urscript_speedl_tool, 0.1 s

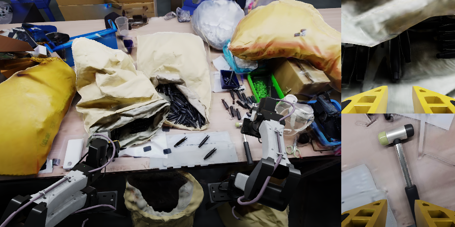R 359 801 396, 9 95 30, 96 0 -27, 26. L -284 869 364, 8 62 78, 98 -18 5, 23. Camera 922, 0 85 52, 100 0 0

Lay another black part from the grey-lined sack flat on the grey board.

speedl(in_tool([0.000, 0.000, 0.000, 0.00, 0.00, 0.00]), a=5) # right
rq_move(186) # right
speedl(in_tool([0.022, 0.001, 0.079, 0.19, -0.29, 0.00]), a=5) # left
rq_move(193) # left
